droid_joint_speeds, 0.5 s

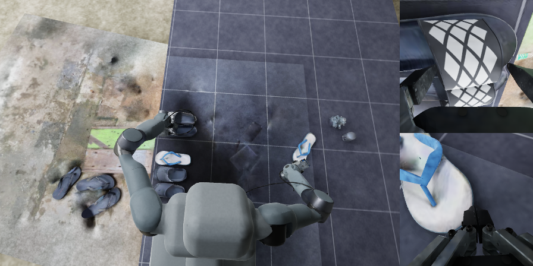R joints -45 37 -38 52 123 16 28, 349 -675 11, 30 -56 -77, -87 -49 1, 2. L joints -5 -61 94 -51 53 -27 18, 567 290 61, 20 2 -98, 2 100 2, 97. Camera 70 49 1541, 30 1 -95, 5 -100 1

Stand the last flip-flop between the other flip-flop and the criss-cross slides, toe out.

[0.01, -0.03, -0.02, 0.26, -0.05, 0.12, 0.21, 0.97, 0.00, 0.00, 0.00, 0.00, 0.00, 0.00, 0.00, 0.04]
